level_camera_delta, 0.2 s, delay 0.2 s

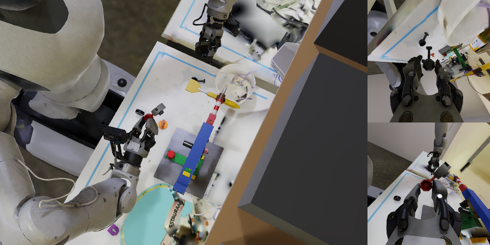R -109 974 301, 34 -1 94, 86 -40 -31, 28. L 80 1076 577, -22 79 -58, 57 -38 -73, 30. Camera 1199, 0 96 29, 100 0 0

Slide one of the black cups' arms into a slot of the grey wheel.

R500500500500500500472 L509473507495520472470
